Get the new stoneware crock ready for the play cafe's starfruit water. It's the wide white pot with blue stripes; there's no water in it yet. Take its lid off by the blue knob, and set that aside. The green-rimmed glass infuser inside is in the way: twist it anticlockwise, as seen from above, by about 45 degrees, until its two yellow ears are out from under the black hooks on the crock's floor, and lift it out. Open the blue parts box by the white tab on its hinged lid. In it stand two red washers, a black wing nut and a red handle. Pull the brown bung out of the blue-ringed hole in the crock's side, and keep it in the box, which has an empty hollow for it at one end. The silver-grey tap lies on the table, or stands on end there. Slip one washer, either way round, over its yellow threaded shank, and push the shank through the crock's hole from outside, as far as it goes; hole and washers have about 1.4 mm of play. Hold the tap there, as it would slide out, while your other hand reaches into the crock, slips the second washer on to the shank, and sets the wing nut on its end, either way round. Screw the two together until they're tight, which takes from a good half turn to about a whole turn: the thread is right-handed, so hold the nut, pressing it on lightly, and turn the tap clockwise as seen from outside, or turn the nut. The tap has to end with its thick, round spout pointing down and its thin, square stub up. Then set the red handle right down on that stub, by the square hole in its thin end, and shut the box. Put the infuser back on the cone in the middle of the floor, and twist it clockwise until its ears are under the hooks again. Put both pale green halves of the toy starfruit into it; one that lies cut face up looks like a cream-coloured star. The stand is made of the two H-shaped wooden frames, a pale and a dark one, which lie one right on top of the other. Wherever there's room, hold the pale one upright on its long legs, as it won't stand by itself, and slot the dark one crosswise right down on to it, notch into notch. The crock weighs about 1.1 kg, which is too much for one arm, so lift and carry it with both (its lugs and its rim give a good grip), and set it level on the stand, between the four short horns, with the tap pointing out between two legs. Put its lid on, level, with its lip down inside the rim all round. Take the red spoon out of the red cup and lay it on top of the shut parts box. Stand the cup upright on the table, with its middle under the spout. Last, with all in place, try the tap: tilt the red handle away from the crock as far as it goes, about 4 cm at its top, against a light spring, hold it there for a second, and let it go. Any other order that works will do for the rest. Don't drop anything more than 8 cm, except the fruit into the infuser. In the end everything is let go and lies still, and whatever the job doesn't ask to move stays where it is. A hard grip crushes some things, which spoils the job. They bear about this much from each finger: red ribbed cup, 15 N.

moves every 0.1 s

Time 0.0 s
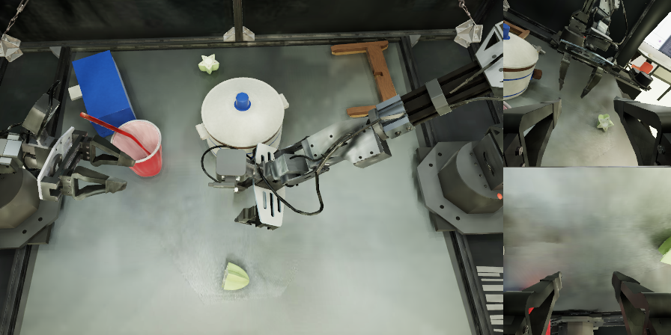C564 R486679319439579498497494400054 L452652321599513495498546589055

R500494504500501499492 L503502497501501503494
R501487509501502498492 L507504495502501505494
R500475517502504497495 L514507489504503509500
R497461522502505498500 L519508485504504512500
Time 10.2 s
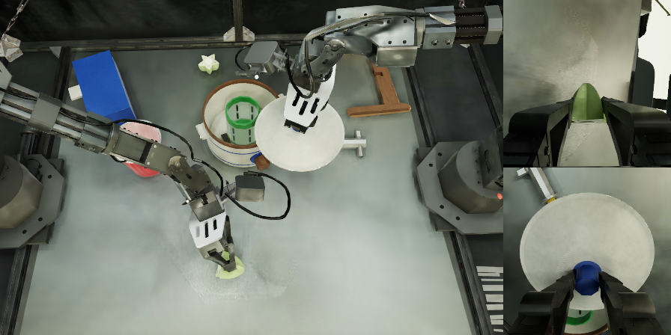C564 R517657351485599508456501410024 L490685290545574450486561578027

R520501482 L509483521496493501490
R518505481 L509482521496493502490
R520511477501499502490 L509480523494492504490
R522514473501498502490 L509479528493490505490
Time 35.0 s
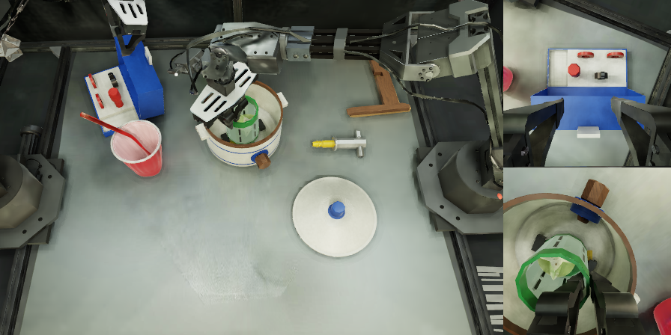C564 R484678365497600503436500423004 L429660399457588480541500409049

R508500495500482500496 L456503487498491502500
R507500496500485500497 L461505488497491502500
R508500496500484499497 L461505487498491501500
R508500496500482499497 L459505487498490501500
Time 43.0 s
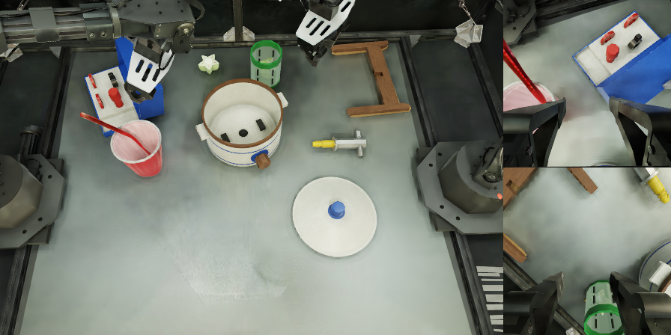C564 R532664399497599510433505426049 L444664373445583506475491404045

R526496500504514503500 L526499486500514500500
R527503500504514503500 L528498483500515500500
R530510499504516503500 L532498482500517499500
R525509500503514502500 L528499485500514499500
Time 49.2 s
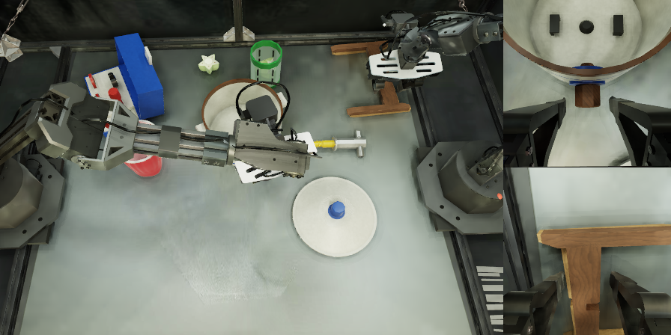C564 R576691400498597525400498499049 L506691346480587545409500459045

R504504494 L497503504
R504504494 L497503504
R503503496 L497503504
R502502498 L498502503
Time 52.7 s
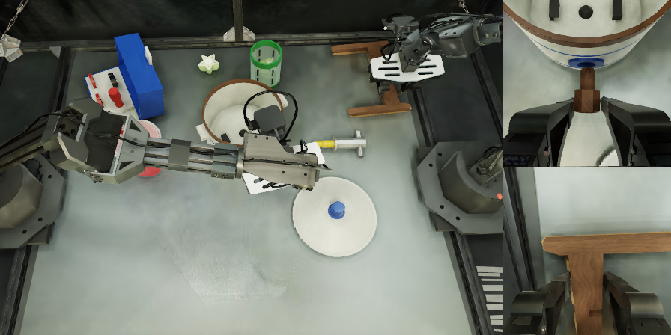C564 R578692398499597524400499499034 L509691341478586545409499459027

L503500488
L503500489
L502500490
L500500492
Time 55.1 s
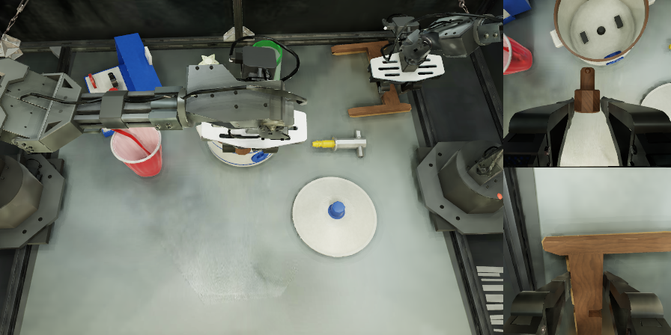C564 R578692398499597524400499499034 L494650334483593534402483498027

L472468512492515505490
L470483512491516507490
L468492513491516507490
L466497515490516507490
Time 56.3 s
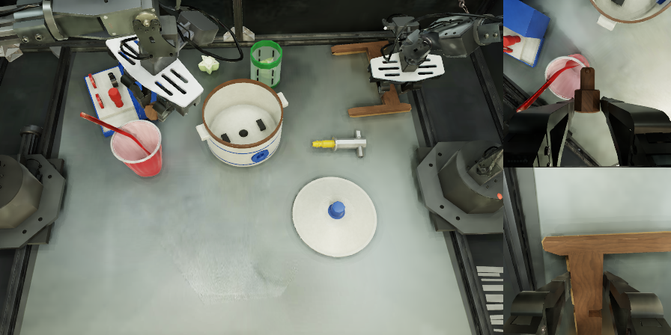C564 R578692398499597523400499499034 L457642344487599508425485565027

L471504513492509497490
L467506513491511495490
L470505513492509495490
L469505514493507494490
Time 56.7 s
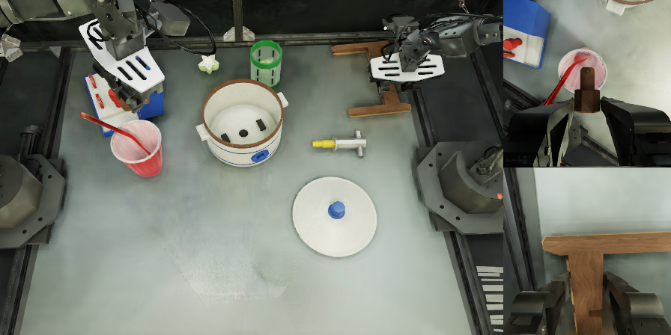C564 R578692398499597523400499499034 L446642347494600500434496575027

L466505514493508492490
L468505514494506492490
L467506515496504490490
L466507515497504488490
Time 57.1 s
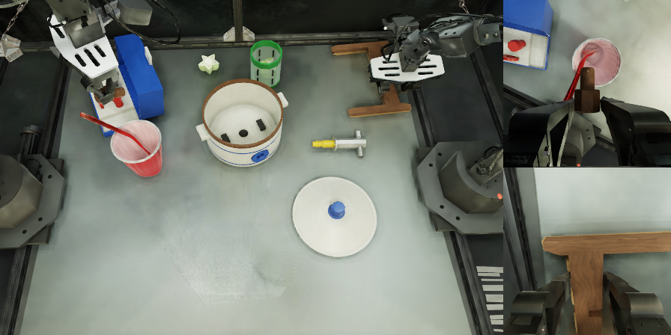C564 R578692398499597523400499499034 L434641351507600496441507581027

L467507515498503489490
L467507515500501488490
L466507515502500487490
L471507513502498489490
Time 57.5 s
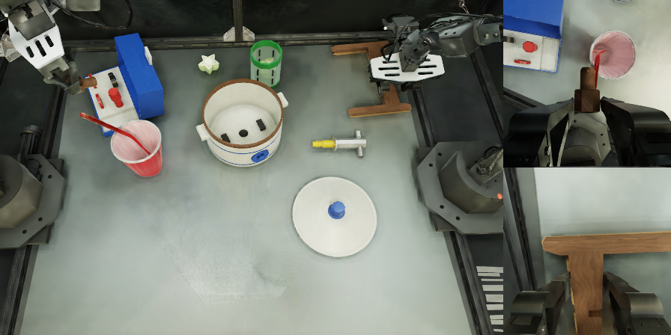C564 R578692398499597523400499499034 L422641356523597499446514583027

L472511514505497489490
L472515516508497488490
L480526519509497488490
L489536521509498489490
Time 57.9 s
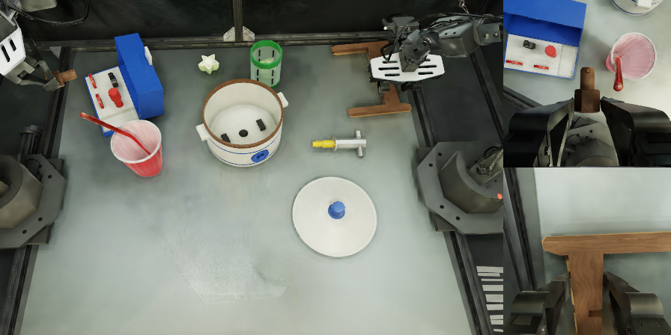C564 R578692398499597523400499499034 L413645362537592512447510584027

L497530514505500494490
L503531512503501496490
L508538512503503497490
L509545515504504497490
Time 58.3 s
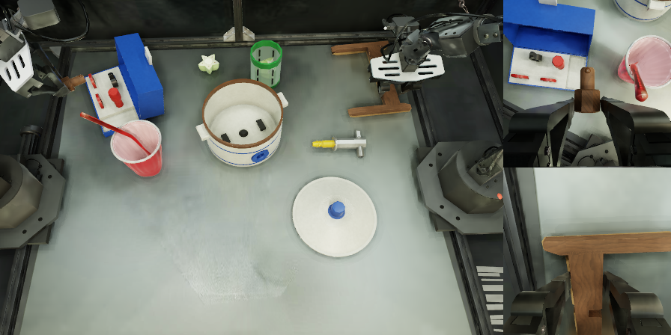C564 R578692398499597523400499499034 L414655367543588519451505587027

L507533511
L506534510500501500490
L507540511501503501490
L508547512502504501490
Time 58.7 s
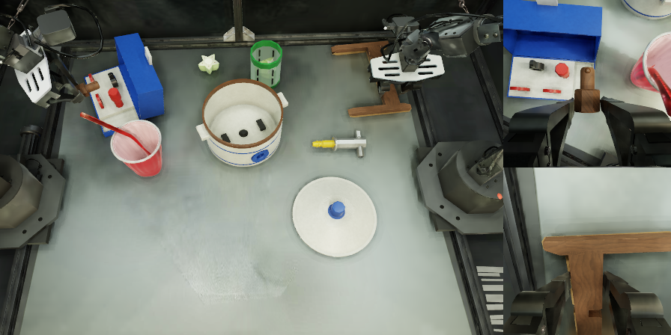C564 R578692398499597523400499499034 L417665371545586523454501589027

L507548510501504501490
L506545506500503501490
L504540503499503502490
L502530501
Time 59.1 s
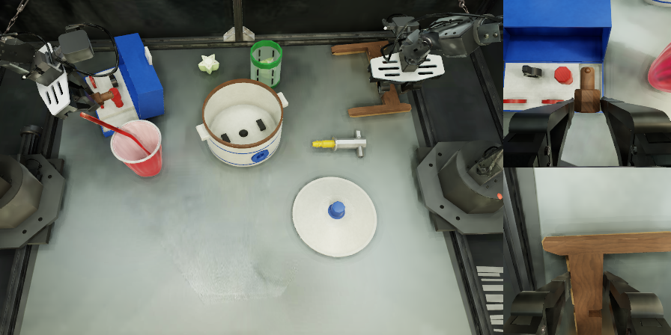C564 R578692398499597523400499499034 L419677375546586524459497591027

L501526499
L500525498
L499524497497500501490
L498521497
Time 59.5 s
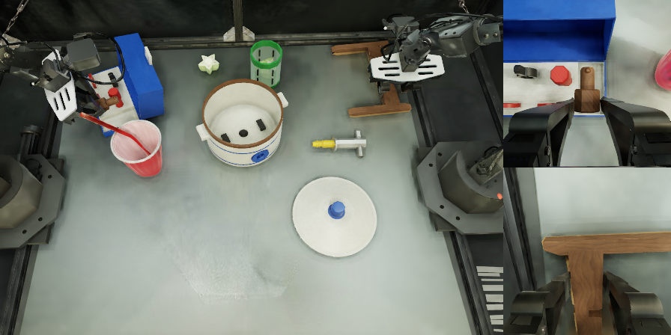C564 R578692398499597523400499499034 L419682375546586523460496592027

L498519497497499501490
L498516496497499501490
L498516496497499501490
L497517496497499501490
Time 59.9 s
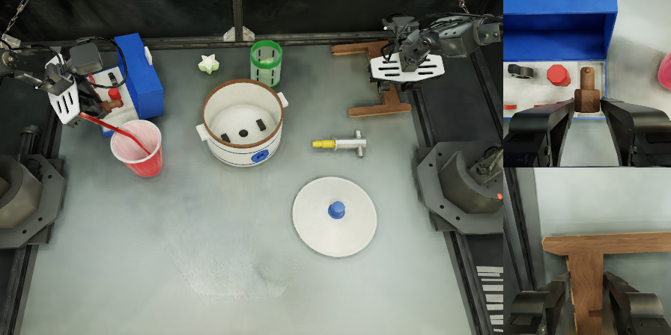C564 R578692398499597523400499499034 L420685375546585524460496592027

L497518496497499501490
L497516496497499502490
L496512496497499502490
L497510496497499502490
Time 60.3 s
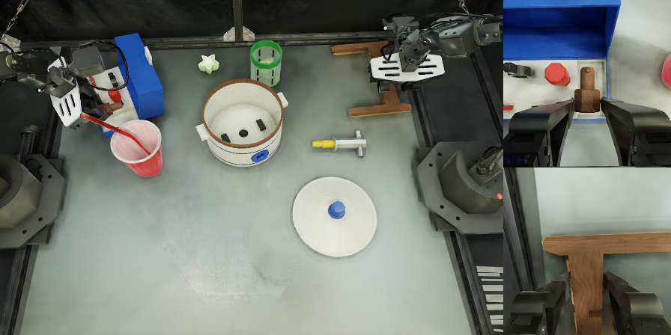C564 R578692398499597523400499499034 L420687376546586524460496592027

L496510496497499501490
L496510495497499501490
L496509496497499501490
L497507498
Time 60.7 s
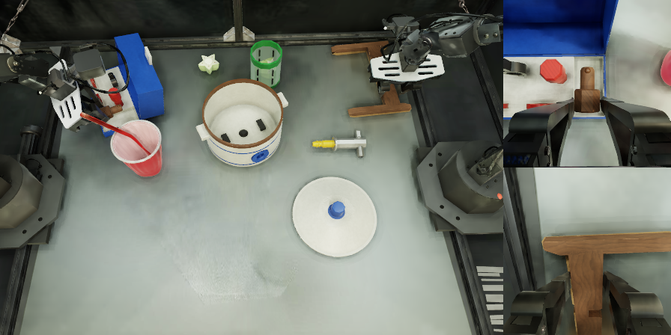C564 R578692398499597523400499499034 L419689375546586522460498592027

L498504499
L498502500
hold
hold
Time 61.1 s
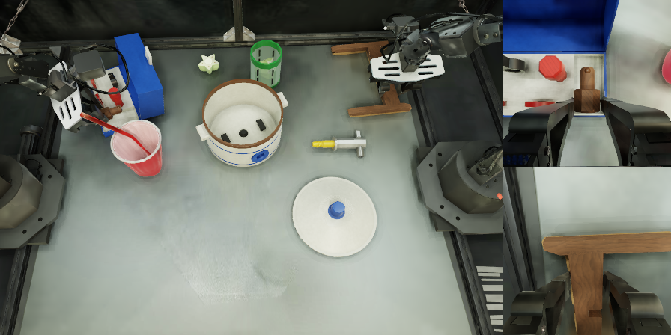C564 R578692398499597523400499499034 L419689374545586522460498591027

hold
hold
L501502499
L501504499
L501507500
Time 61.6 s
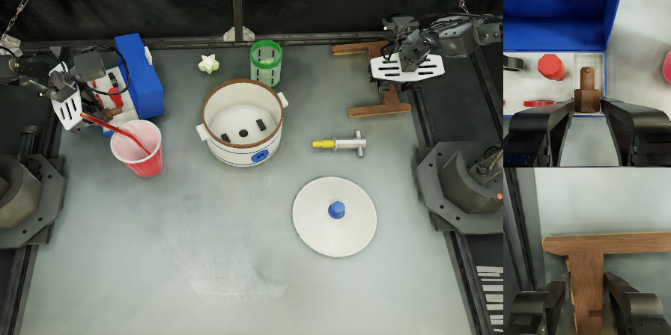C564 R578692398499597523400499499034 L419690374545587522460498591027

L502508500
L501507499
L501506499
L502507499
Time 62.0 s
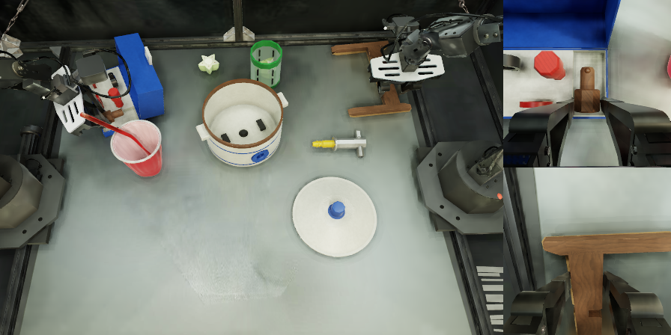C564 R578692398499597523400499499034 L419693374545587522459498591027

L502506499
L501505499
L501504498
L501503498
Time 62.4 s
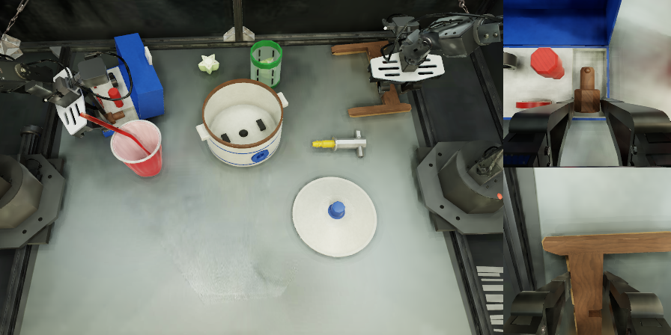C564 R578692398499597523400499499034 L419695374545587522459498591027

L501501499
hold
L501500498
hold
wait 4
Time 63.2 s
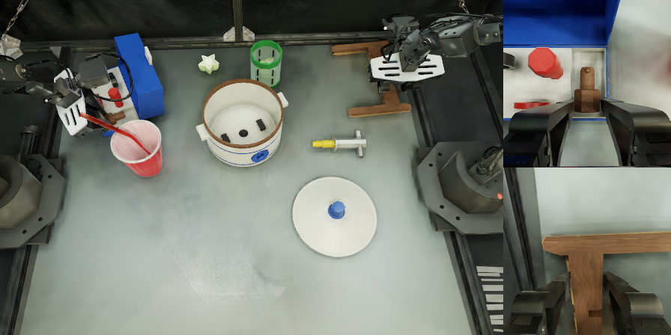C564 R578692398499597523400499499033 L419695374545587521460498591027

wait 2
R500495499
R500490498
R500477493
R499465490
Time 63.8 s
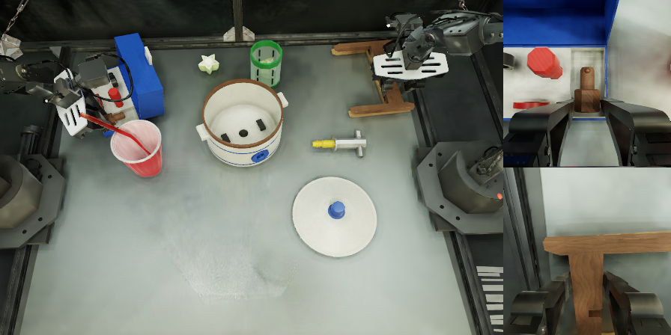C564 R579688397500597522400499501033 L419695374545587521460498591027

R498471492
R496470491
R496466488
R496465488
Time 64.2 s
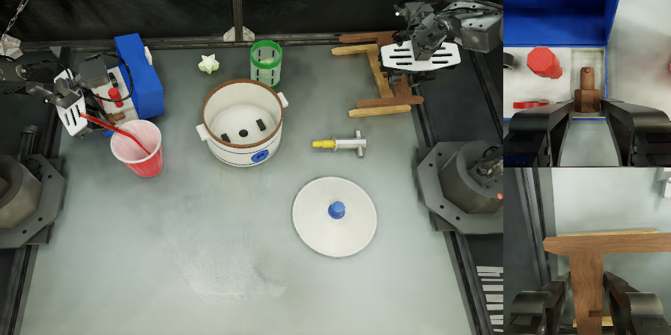C564 R579677393500597523400499501033 L419695374545587521460499591027

R495468488502497500490
R494469488502496500490
R489475487502492499490
R485482487502488498490
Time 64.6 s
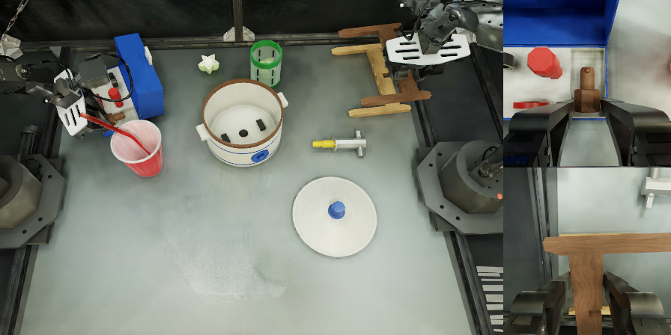C564 R577668389499597524400500495033 L419695374545587521460499591026

R479488486502483496490
R475489485503480495490
R473490483504478495490
R473491483504477495490
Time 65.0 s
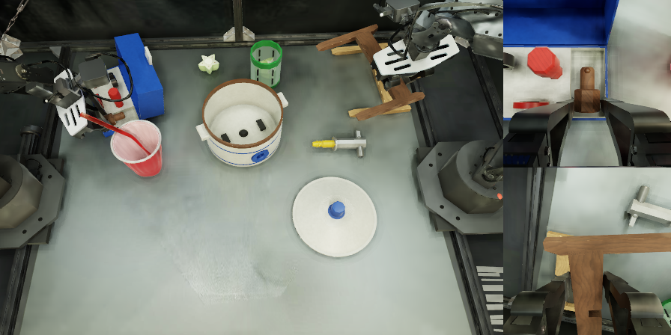C564 R568665383498596526404506472033 L419695374545587521460499591026

R473491483505477495490
R472491483505477494490
R471491482505476494490 L500500501500500501514
R471491482505476494490 L501500501500500501511
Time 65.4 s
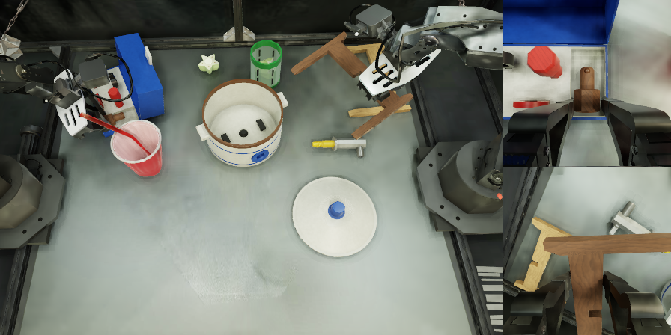C564 R558662375497595530416514448033 L419695374545587521459498591032

R470490482506477494490 L500495502500500500509
R469490481506477494490 L500489504
R467490479507477493490 L500478507
R466489479508478494490 L498469511
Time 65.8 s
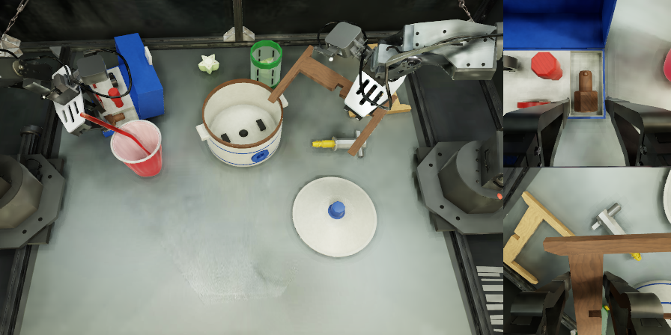C564 R547660368495593536433524429033 L419691374545587520460499592036

R465488478508478494490 L498467511
R464487478508479495490 L499469510500500501500
R475491485506486497490 L499479508
R474492484507486497490 L507479505499501500500
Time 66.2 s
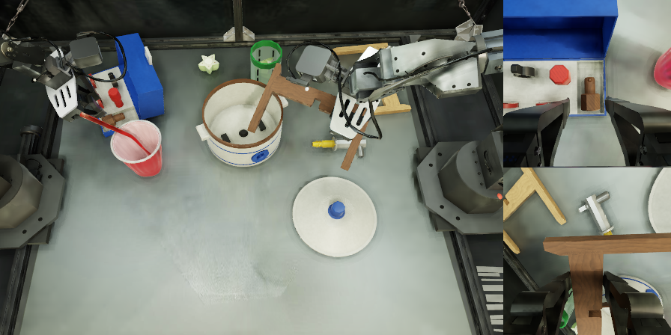C564 R537657360492591542451533419033 L419682376545587519461500592036

R470492482509484496490 L515477503497501499500
R474493482507486497490 L516480502497501498500
R475495482507487497490 L523479499496503498500
R474497484507487497490 L529477497494504499500
